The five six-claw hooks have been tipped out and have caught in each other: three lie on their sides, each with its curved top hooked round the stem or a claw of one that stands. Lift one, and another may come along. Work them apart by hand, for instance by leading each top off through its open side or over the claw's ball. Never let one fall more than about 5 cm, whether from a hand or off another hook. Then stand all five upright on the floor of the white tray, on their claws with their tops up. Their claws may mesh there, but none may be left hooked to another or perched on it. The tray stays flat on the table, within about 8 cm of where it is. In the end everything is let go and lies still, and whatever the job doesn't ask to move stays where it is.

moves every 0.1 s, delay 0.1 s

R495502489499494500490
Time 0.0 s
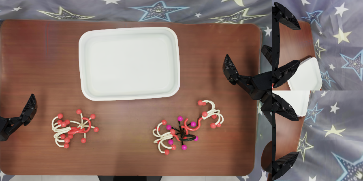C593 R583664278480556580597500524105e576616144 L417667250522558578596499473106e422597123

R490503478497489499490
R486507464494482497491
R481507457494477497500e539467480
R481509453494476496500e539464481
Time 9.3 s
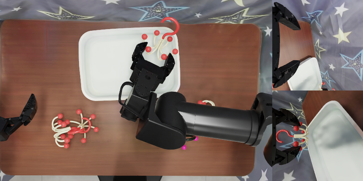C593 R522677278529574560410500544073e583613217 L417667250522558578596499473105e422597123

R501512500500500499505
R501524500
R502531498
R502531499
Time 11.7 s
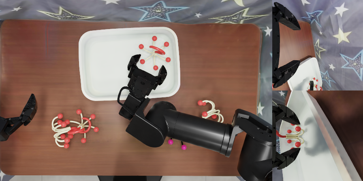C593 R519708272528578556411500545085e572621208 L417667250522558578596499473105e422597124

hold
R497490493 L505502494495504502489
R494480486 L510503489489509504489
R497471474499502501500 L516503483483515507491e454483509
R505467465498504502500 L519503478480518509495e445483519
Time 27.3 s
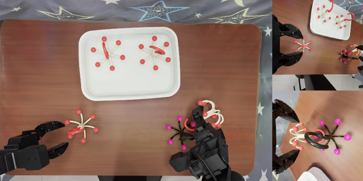C593 R570696220532589532437495578095e614600170 L447675210546588508518500402050e367555179

hold
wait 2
R500500500500500500460
R500500500500500500460
R500500500500500500460
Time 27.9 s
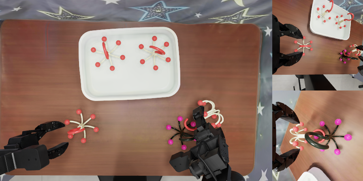C593 R570696220532589532437495578080e614600170 L447675210546588508518500402050e367555179

R500500500500500500460
R500500499500500500460
R500500499500500500460
R501495501499499501460
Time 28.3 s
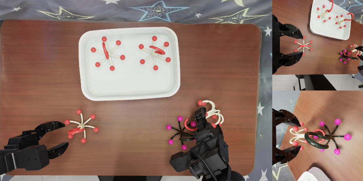C593 R570696220532589532437495578069e615599170 L447675210546588508518500402050e367555179

R503490502497499503490
R500484506496499505490
R497481510496498506490
R494481513496498506490
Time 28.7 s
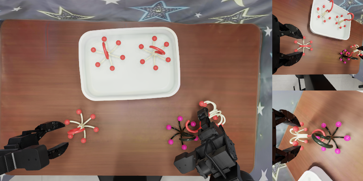C593 R570691220526593526436496577069e619594173 L447675210546588508518500402050e367555179

R493482516496499505490
R491484517497500505490
R492486516498500504490
R496492510
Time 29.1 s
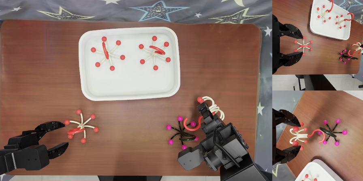C593 R568686225520596521436496577069e622590177 L447675210546588508518500402050e367555179

R499497505
hold
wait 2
R492493503497500503490
R484487507494500506490
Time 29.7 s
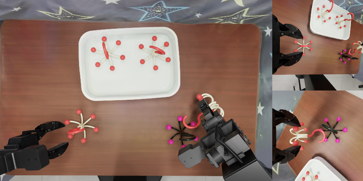C593 R566685227518596520436496577069e622589179 L447675210546588508518500402050e367555179

R473477518493499510490
R466471522491499512490
R461469527491499513490
R456472529490499514490
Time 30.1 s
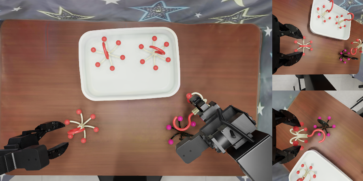C593 R555677230503600505436499576069e622589185 L447675210546588508518500402050e367555179

R454478530489499515490
R454483531489499515490
R454489530489499514490
R452494529489499514490
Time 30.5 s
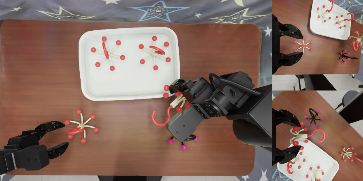C593 R536669239482597486434499575069e615597196 L447675210546588508518500402050e367555179

R451499528488499514490
R452501528487499514490
R453504527487500513490
R454507525488500512490
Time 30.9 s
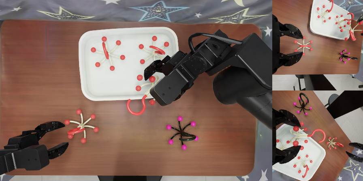C593 R516668249463587468433499574069e600607208 L447675210546588508518500402050e367555179

R461511520490499510490e465505531
R468514516491499509490e469500528
R481517512494500505490
R488518507496500502490
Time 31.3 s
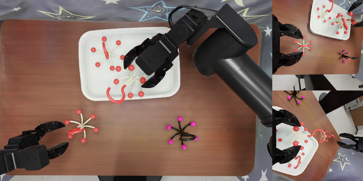C593 R502673257452576456432499573069e587610219 L447675210546588508518500402050e367555179

R494511503
R496504501
R498500500
hold
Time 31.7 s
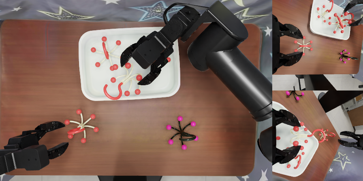C593 R500676258451574454432501573069e582611221 L447675210546588508518500402050e367555179

hold
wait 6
R500514500500500501505
R501528501
R503535500
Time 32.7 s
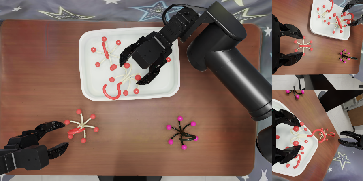C593 R499679258450574455432499573069e581611221 L447675210546588508518500402050e367555179

R503534500
R502528501
R502524501
R503518503501500498500
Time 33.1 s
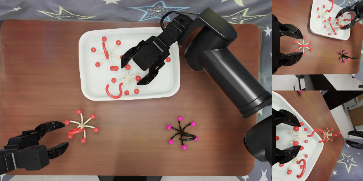C593 R499692258450574454432499573069e575612223 L447675210546588508518500402050e367555179

R506515505502500497500
R508510507506500494500
R509508508509500490500
R509506507510500489500
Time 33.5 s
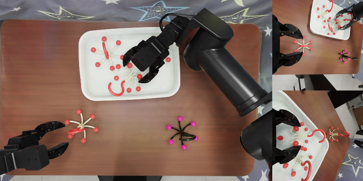C593 R502698261457581461432499573070e574612223 L447675210546588508518500402050e367555179

R509507505510500489500
R509508505510500489500
R508509504510500489500
R508510503510500489500
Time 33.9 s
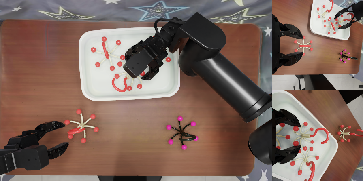C593 R505700264469591472432499573070e577613221 L447675210546588508518500402050e367555179

R507511501510500489500
R507513501510500488500
R506514500509499489500
R503516498507499492500
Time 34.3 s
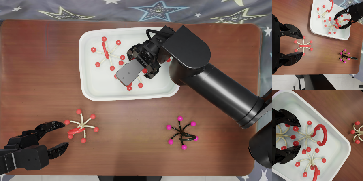C593 R508705267486598488432499573070e577614219 L447675210546588508518500402050e367555179

R502519498506500493500
R501513498503500496500
R501506497
R502502500
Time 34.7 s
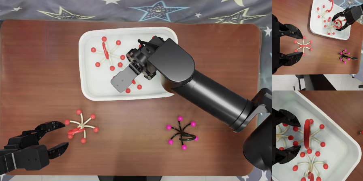C593 R508709266492599493431499573070e575615218 L447675210546588508518500402050e367555179

R502501500
R502501500
R502501500
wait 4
R501500499499500500516
R501500499499500500516
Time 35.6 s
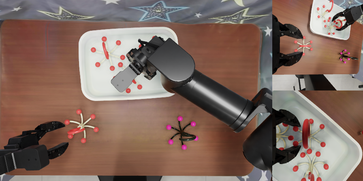C593 R508710266492599493431499573071e575615218 L447675210546588508518500402050e367555179

R500499500500500500513
R500499501500500500505
hold
hold
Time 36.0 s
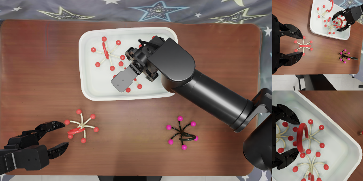C593 R508710266492599493431500573085e575615218 L447675210546588508518500402050e367556180

hold
R501487500 L506509499
R502475501 L511518499500499500500
R508464495 L512518498
R514459488 L508514498
R524462472500502501465 L506511500
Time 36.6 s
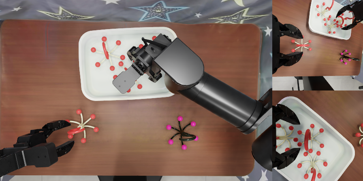C593 R511699264492599492432500573085e581614216 L451681210546588509519500402050e368561184

R529467461500503501465 L505511500
R533473453499504502473 L504510500
R533476452498505503490 L504510500
R534480451497508503500 L505510500
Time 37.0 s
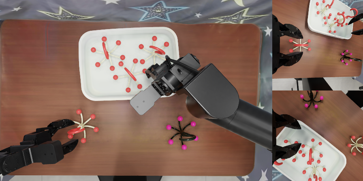C593 R524686249490599492436500576052e599609205 L453685210546588509519500402050e368566187

R532482451497510504500 L505510500
R531485451497513505500 L505510500
R531487453496515506500 L504510500
R529490454496518507500 L503506500
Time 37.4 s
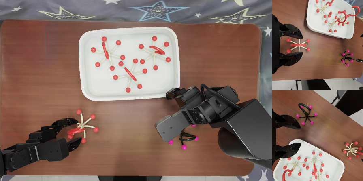C593 R536679231482598490449499586051e615597190 L455689211546588509519500402050e369570190

R529492457496520507500 L501502500
R526495459496521508500
R526497463496523508500
R524498465497523509500
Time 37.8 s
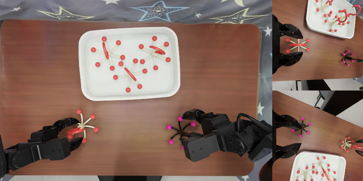C593 R546676215466594494479499598051e628573182 L455690211546588509519500402050e370571191

R524499467498523509500
R522502472498519506500
R519504477498514503500
R507502487499507502500
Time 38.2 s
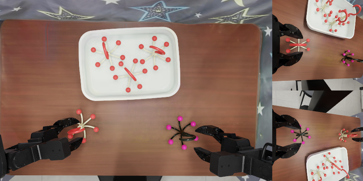C593 R553675205454589505509499600051e631548190 L455690211546588509519500402050e370571191

R505502493
hold
hold
hold
L500500500500500500460
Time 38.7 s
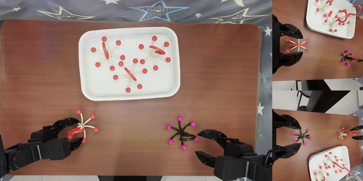C593 R554676202454588506512500599051e631547190 L455690211546588509519500402050e370571191

L500500500500500500460
L500500500500500500460
L500500500500500500477
L500500500500500500490
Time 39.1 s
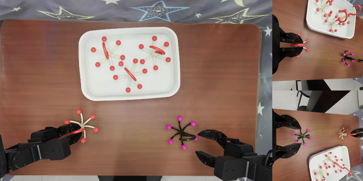C593 R554676202454588506512500599051e631547190 L455690211546588509519500402008e370571191

L500500500500500500494
L500500500500500500494
L500487500500500500494
L501474501
L506462512500501500494
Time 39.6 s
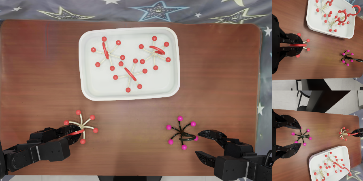C593 R554676202454588506513500599051e631547190 L455687210546589508519500402006e369569190

L511457523500503500494
L519459540502505500494
L523465550502507500494
L527470557502508499494
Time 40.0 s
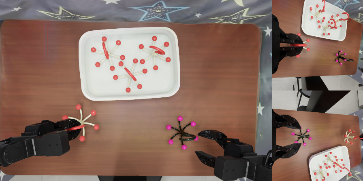C593 R554676202454588506513500599051e631547190 L460672219545589504514498401006e369566192

L527475560503507499494
L526483560503507500494
L526488558502507500494e521522539
L521497549501505499494e520521531
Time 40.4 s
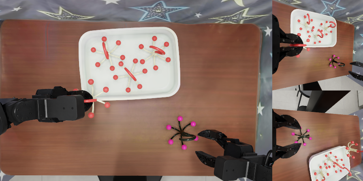C593 R554676202454588506513500599051e631547190 L472663244546589499501499400006e376573210

L518504540501503499494
L510513523
L507516514500502500494
L501513503
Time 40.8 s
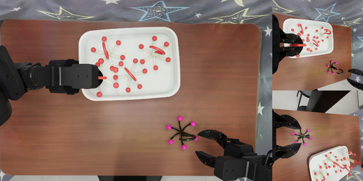C593 R554676202454588506513500599051e631547190 L477666255547589499498500400006e381578218

L500505499
hold
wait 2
L501513498
L501525497500499499494
